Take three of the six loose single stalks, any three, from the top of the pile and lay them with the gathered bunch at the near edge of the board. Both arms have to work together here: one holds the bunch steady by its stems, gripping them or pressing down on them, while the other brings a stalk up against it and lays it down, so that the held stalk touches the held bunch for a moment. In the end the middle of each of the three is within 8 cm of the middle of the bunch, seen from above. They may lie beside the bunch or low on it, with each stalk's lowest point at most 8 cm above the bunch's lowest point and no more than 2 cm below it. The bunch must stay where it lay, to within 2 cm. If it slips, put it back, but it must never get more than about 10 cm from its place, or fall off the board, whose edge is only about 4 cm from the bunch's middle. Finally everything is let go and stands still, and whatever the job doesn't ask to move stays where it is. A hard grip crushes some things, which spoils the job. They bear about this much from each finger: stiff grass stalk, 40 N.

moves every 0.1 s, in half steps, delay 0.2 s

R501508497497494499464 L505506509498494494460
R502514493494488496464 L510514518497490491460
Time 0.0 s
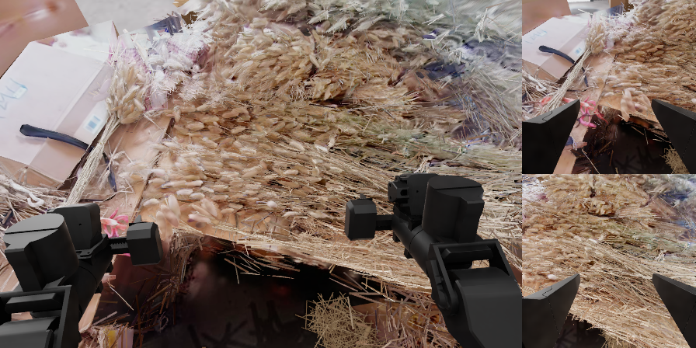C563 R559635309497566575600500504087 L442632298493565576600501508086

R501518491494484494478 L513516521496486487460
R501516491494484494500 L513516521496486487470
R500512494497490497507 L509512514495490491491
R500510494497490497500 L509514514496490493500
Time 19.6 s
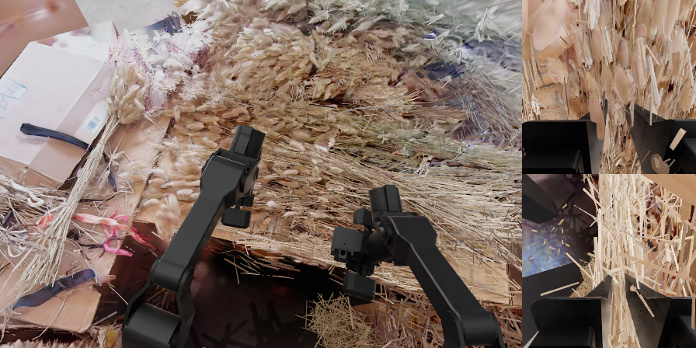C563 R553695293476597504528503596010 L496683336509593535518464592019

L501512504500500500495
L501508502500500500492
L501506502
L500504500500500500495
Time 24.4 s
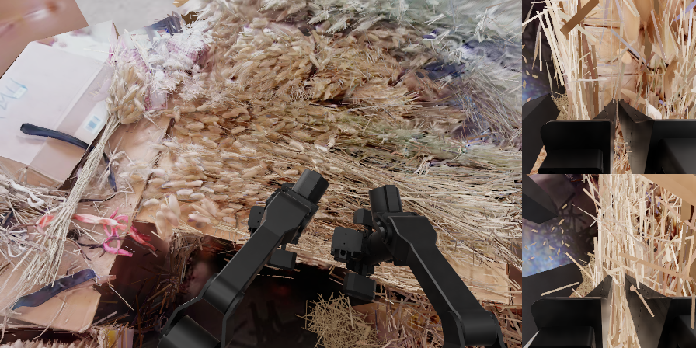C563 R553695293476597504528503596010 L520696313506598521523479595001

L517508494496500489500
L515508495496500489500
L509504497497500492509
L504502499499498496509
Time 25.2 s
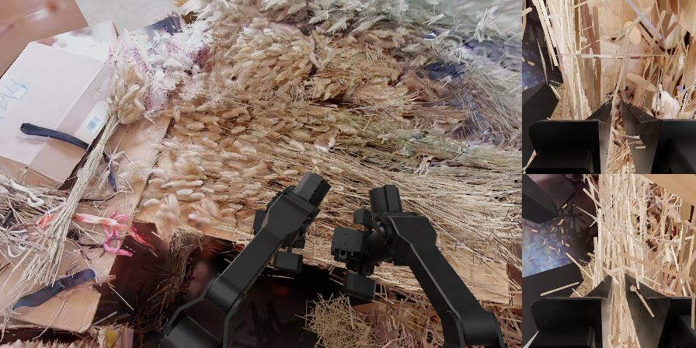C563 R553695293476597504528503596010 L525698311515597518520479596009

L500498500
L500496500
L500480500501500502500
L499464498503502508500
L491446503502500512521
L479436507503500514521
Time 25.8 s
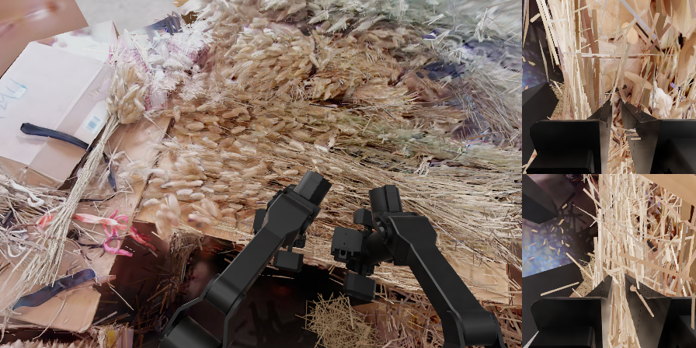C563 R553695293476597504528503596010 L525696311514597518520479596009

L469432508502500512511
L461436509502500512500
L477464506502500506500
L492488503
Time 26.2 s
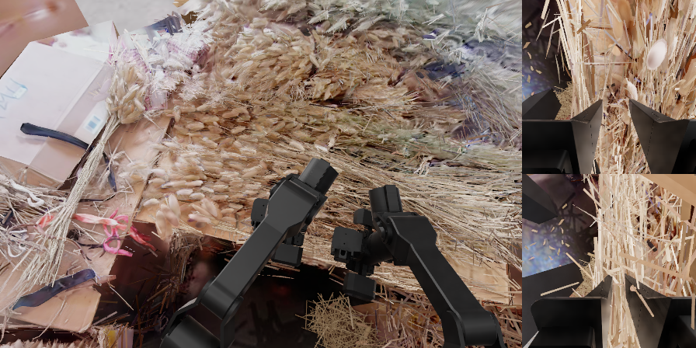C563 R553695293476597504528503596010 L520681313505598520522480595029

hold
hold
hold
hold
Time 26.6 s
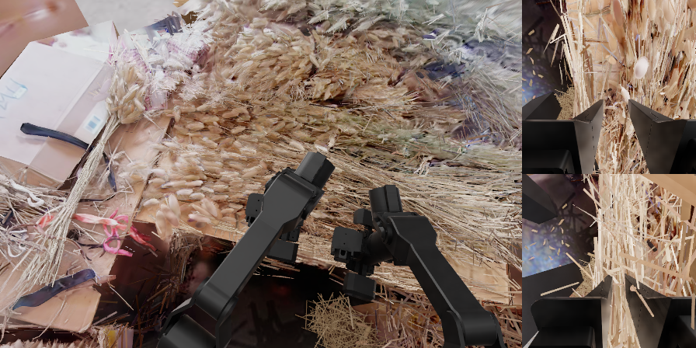C563 R553695293476597504528503596010 L519680313504598521522479595029

L498502507499504498500
L494500525502510493500
L487498549505520484500
L479494568511528477500
L472492579517534475500
L466488581523536475500
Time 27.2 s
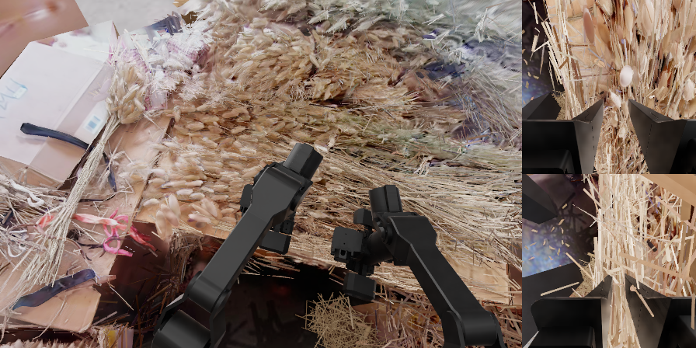C563 R553695293476597504528503596010 L517680320513597522529475592029

L464482575525534479500
L467484559523528486500
L477486539516516492500
L492496515507506496500
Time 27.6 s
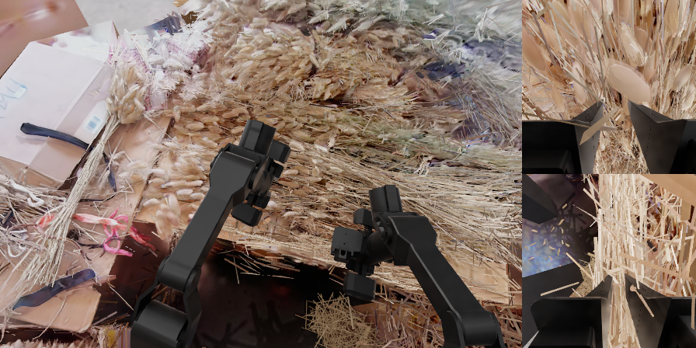C563 R553695293476597504528503596010 L510678335533589530544457579029

hold
hold
hold
hold
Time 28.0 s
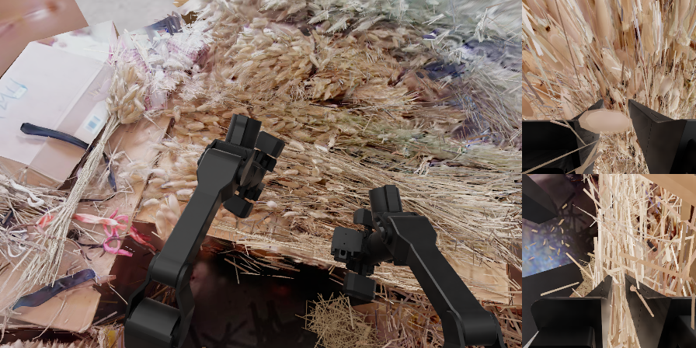C563 R553695293476597504528503596010 L508677338537587532547452574029

L505506503
L508516506499500503500
L509520508
L507520508
L507520508
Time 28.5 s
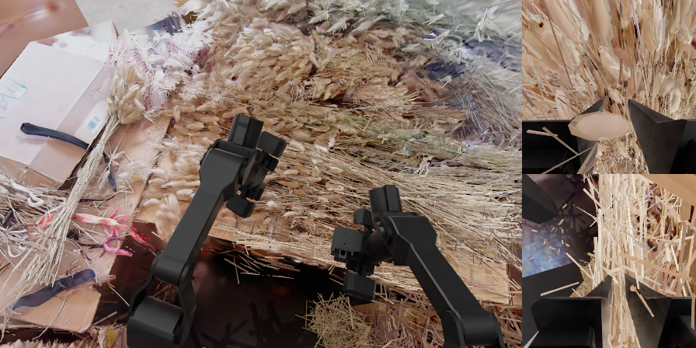C563 R553695293476597504528503596010 L510679339537587532547453574029

L509518508
L506514506500500500495
L506510504500500500495
L503508503500500500492
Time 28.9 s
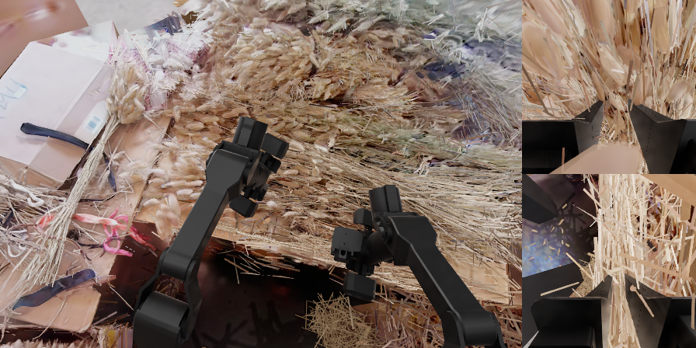C563 R553695293476597504528503596010 L511682340537587532547453575028

L501506502500500500492
L499504503500500500492
L500504500500500500495
L500504500500500500495
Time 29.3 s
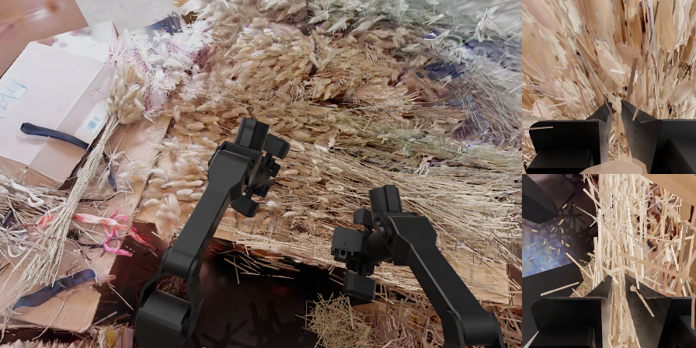C563 R553695293476597504528503596010 L511683341537587532547453574011

L500504500498500501495
L496496499
L494488494
L493472479500486500500
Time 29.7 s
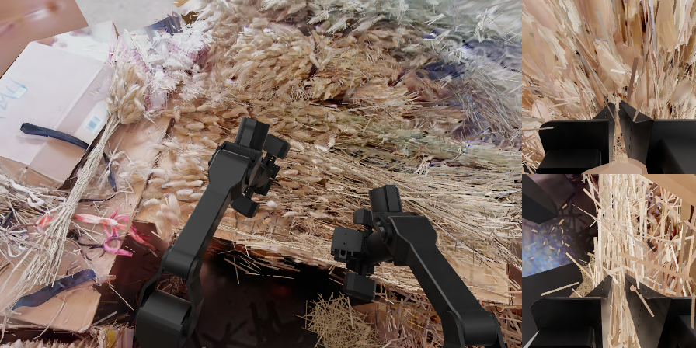C563 R553695293476597504528503596010 L511683341537587532547453575001

L493458466500470500500
L491446454500468500500
L489436449500474500500
L492460469500486500500
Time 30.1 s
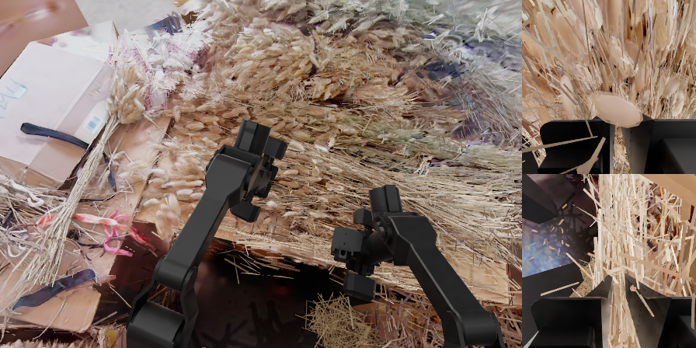C563 R553695293476597504528503596010 L510677336533587536537453580001

L496486489
hold
hold
hold
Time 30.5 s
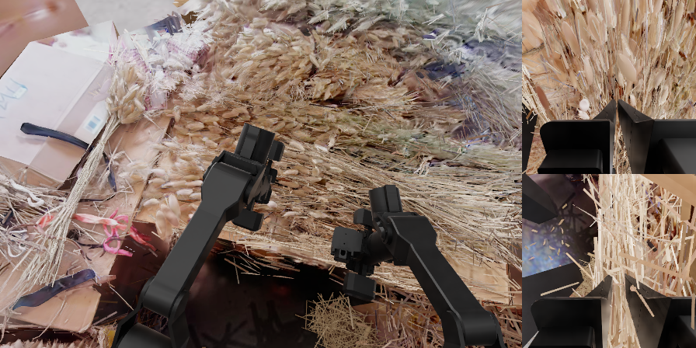C563 R553695293476597504528503596010 L508670331529587539530453583001

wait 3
L512518479489494506500
L527556436469480521500
L539576401457472535500
L527562409465474535500
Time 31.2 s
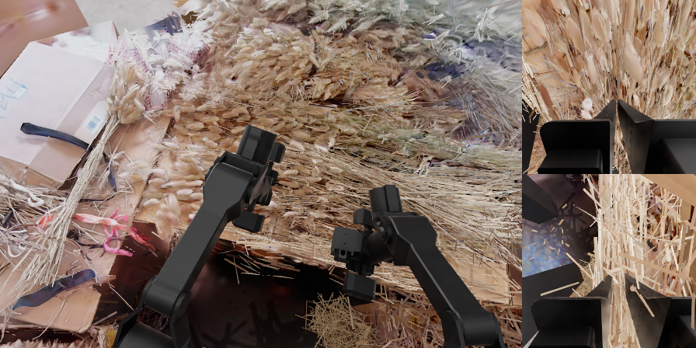C563 R553695293476597504528503596010 L510673328526590536529458586001

L511526456487488517500
L498504494
L497500503
hold
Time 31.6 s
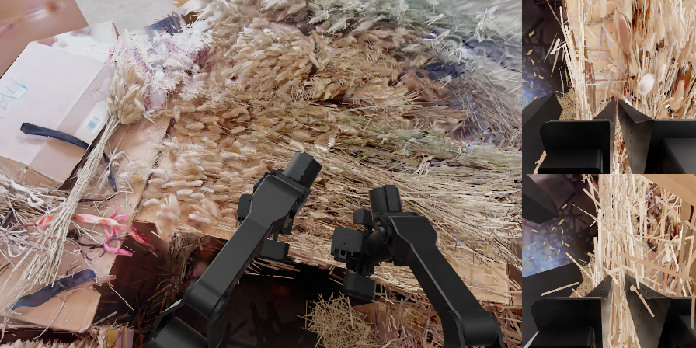C563 R553695293476597504528503596010 L514682315505598520522479595001

hold
hold
hold
hold
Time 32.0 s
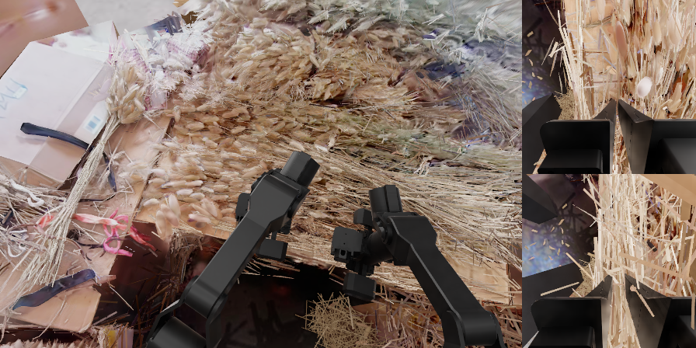C563 R553695293476597504528503596010 L514682315505598520522479595001

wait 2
L500510500
L504518499
L502524499
L502522499
L504524499
L508522497
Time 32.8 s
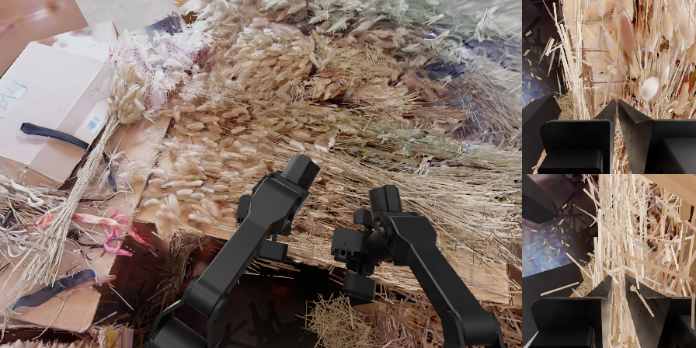C563 R553695293476597504528503596010 L515686314506598521523479595001

L511522496
L513520496
L515520495
L517518494
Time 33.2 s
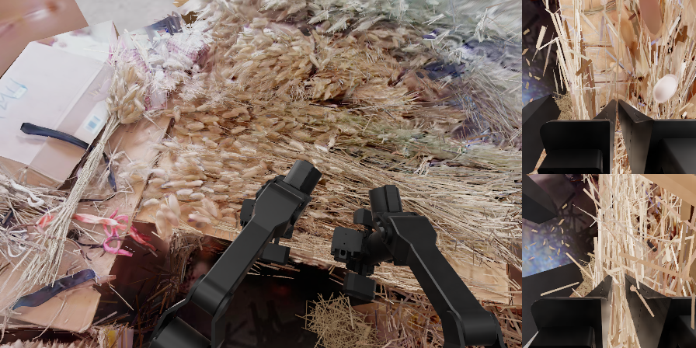C563 R553695293476597504528503596010 L517690314505598521523478595001

L519518494
L519516494
L519514494
L522512495
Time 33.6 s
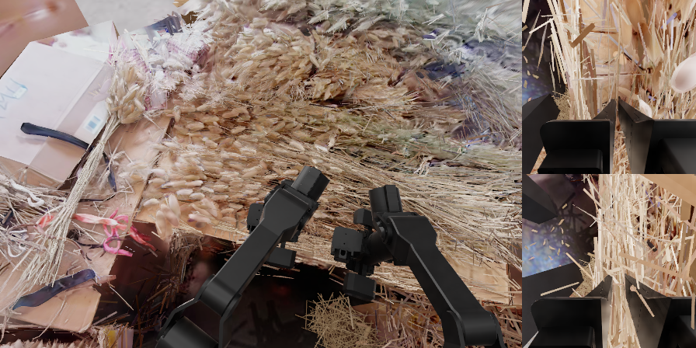C563 R553695293476597504528503596010 L520693313505598521523479595001

L523510494499500498500
L523510492499500496500
L519510494497498492500
L522510495496500489500
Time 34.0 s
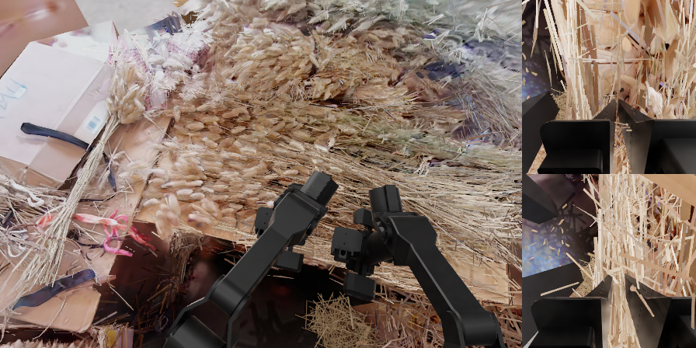C563 R553695293476597504528503596010 L524695311506598521523478595001

L519510494496500489500
L517508494496500489500
L509506495497500492509
L504500499499500496509
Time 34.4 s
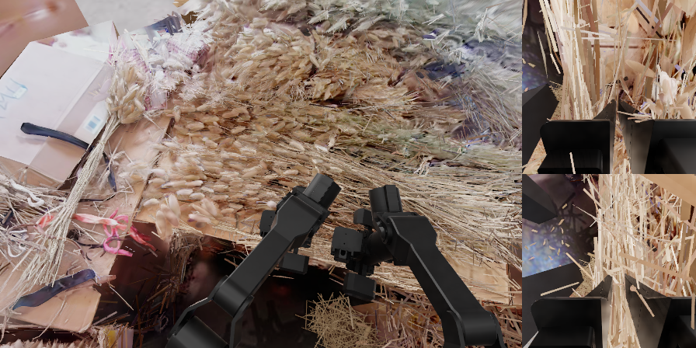C563 R553695293476597504528503596010 L528697310513597519521479595001

L498500501500500500508
hold
hold
hold
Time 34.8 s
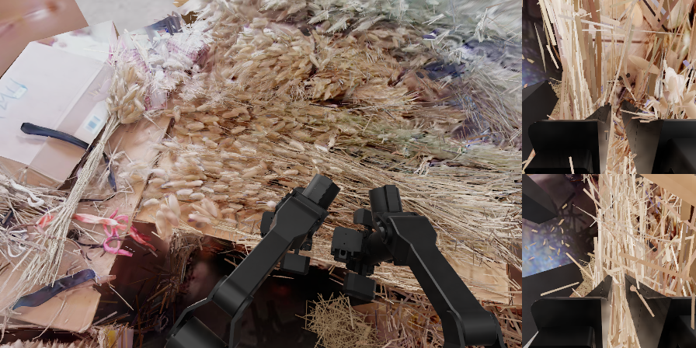C563 R553695293476597504528503596010 L529697310515597518521479596010

L500498500
L500496500
L500478500501500504500
L501462502503500508500
L491444503504500511510
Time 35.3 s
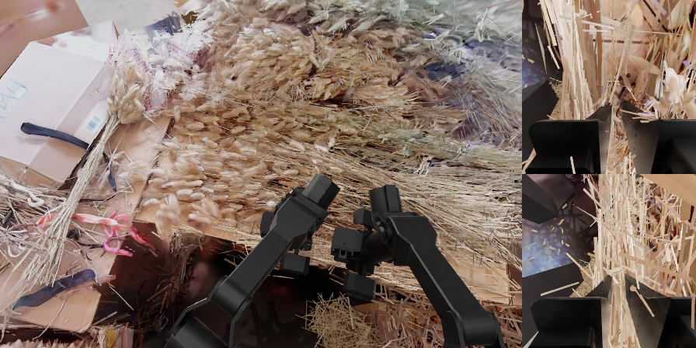C563 R553695293476597504528503596010 L529696310514597518521479596010

L478438505503500514510
L469432508502500512506
L461434511501500510500
L457434504507498508540
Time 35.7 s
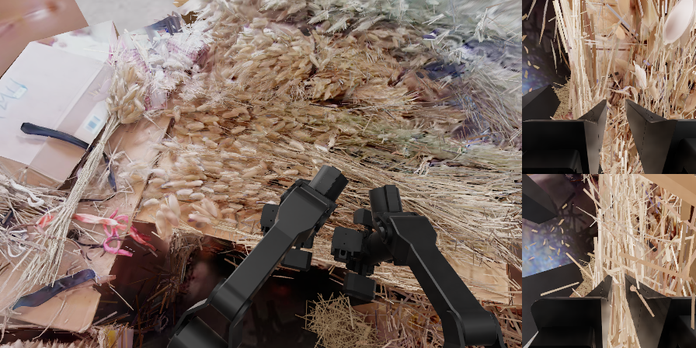C563 R553695293476597504528502596010 L526686311507598520522479595021

L454430496515496506540
L454428490516494503537
L456426489516494503516
L460434492516494503505
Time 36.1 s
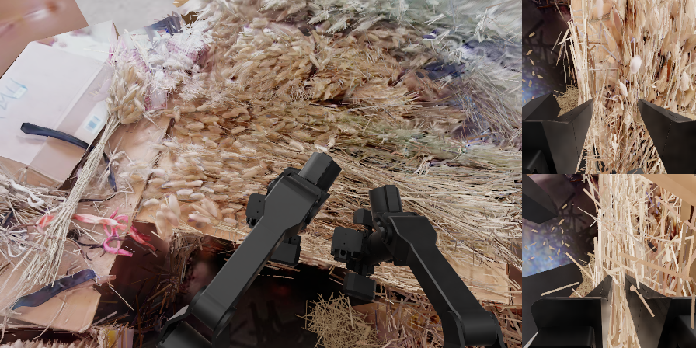C563 R553695293476597504528502596010 L517670311502596527522473594065

L464444493516496503500
L480468496509498501500
L493490498
hold
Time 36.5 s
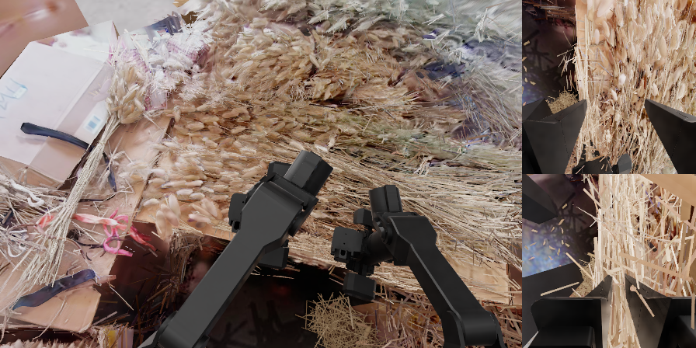C563 R553695293476597504528502596010 L510658310500593536519464592069

hold
hold
R500500500500500500531
R500498500500500500531
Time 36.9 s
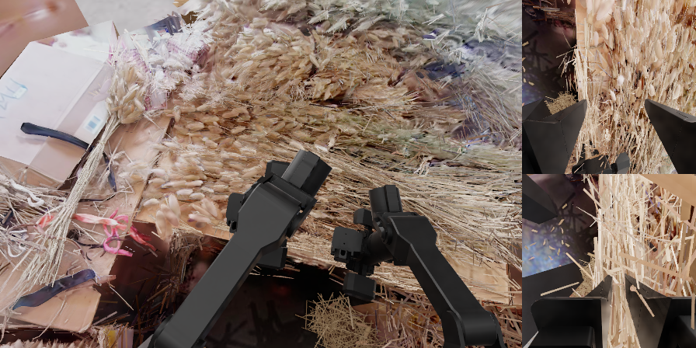C563 R553695293476597504528502596010 L510658310500593536519465592069

R500496500500500500524
R500494500
R504486499
R508476497
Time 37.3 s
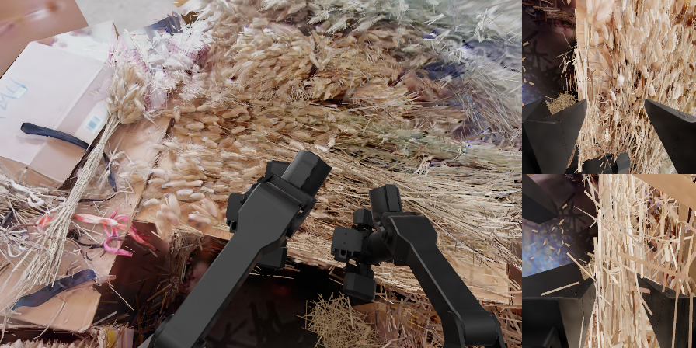C563 R553695293476597504528503596044 L510658310500593536519465592069

R511454496500500500507
R515438495500500500507
R522418497502500499515
R523408492500500500511
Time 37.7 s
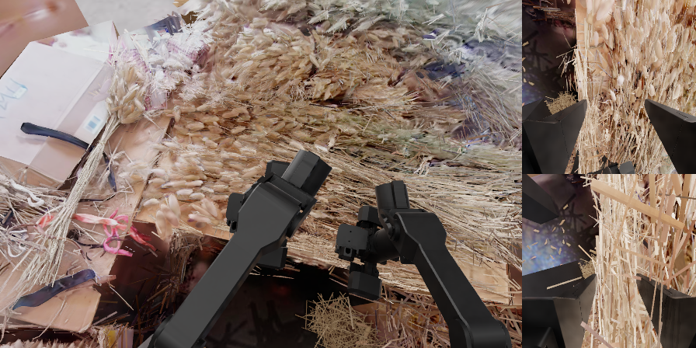C563 R555689293477597505528502596050 L510658310500593536519465592069

R522406490500500500514
R523410492500500500506
R513448496500500500505
R503482497
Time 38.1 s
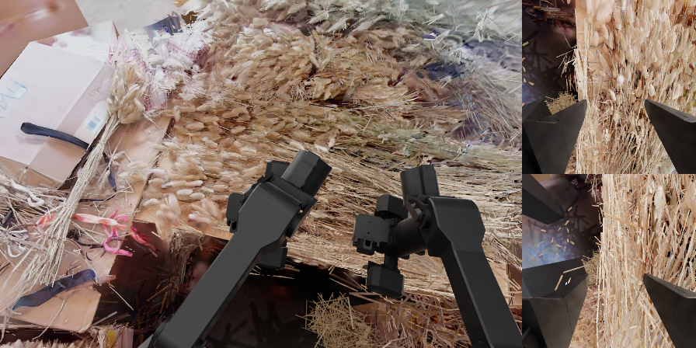C563 R559671292477597505528502596068 L510658310500593536519465592069

R500500500
hold
hold
hold
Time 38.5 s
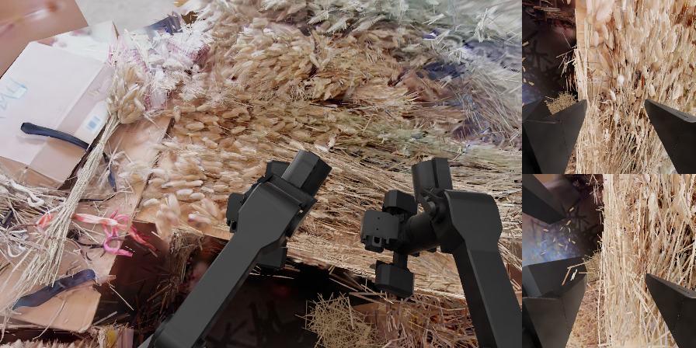C563 R560666291476597505528502596070 L510658310500593536519465592069

hold
hold
hold
hold
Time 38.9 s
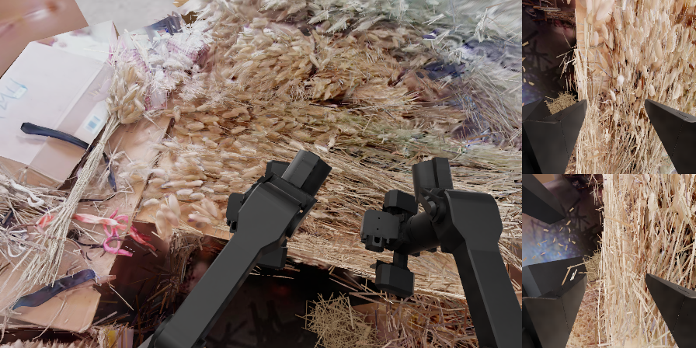C563 R560666291476597504528502596070 L510658310500593536519465592069

hold
hold
hold
hold
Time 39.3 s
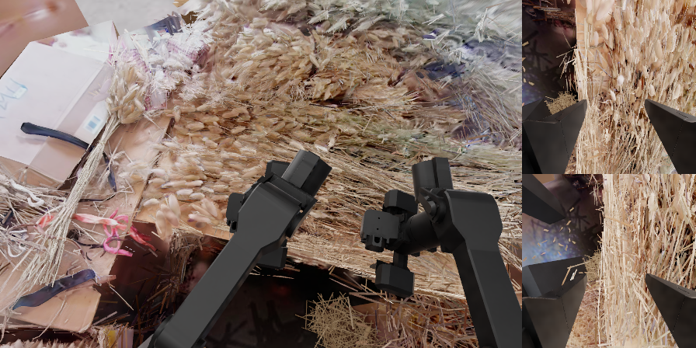C563 R560666291476597504528502596070 L510658310500593536519465592069

hold
hold
hold
hold
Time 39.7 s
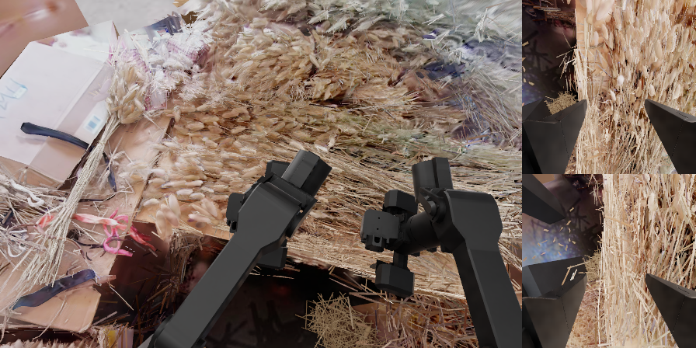C563 R560666291476597504528502596070 L510658310500593536519465592069

done
